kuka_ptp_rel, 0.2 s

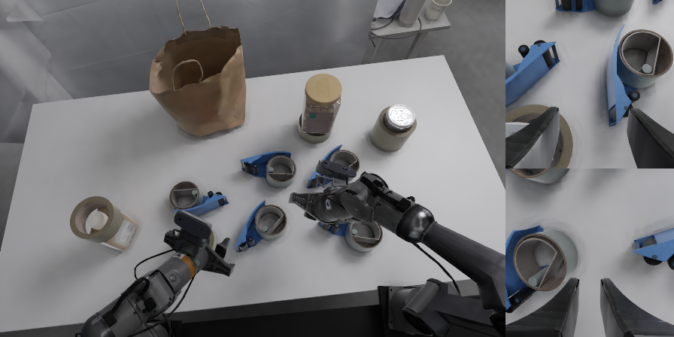R joints 52 81 -51 8 51 53, 224 -109 130, 18 25 -95, -33 -90 -29, 16. L joints -52 55 -29 23 30 -36, 191 123 145, 54 -38 -75, -56 -83 2, 49. Camera 15 14 871, 42 1 -91, -11 -99 -6

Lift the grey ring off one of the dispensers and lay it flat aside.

R: PTP_REL {A1 2.28, A2 11.01, A3 -10.55, A4 1.52, A5 8.19, A6 8.14}
R: GRIP(15.6)
L: PTP_REL {A1 -4.66, A2 9.70, A3 -5.34, A4 1.79, A5 2.31, A6 -6.59}
L: GRIP(47.7)
